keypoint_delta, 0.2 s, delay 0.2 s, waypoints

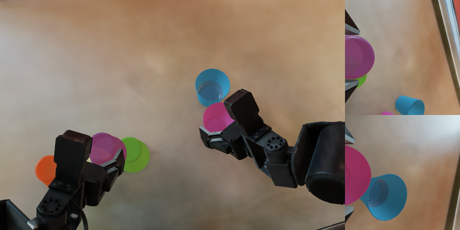R 102 795 212, -43 71 56, 79 0 61, 85. L -138 716 125, 20 71 68, 96 0 -28, 64. Camera 869, 0 96 27, 100 0 0

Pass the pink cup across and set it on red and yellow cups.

R498468501514499512485500490 L504465505519500496482500507
